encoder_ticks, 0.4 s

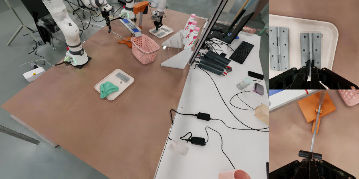R joints 65 -9 20 -150 -14 145 65, 73 -86 165, 20 6 -98, 51 -86 5, 0. L joints -11 17 -3 -143 5 160 87, 459 415 28, 0 0 -100, -97 25 0, 7. Camera 845 -1154 858, -22 54 -81, 90 44 5
2784,1942,2274,339,1892,3701,2783,0,1922,2244,2018,427,2108,3868,3033,7

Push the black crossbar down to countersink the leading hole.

2770,2027,2302,316,1787,3790,2903,0,1933,2129,2002,416,2080,3762,3055,0
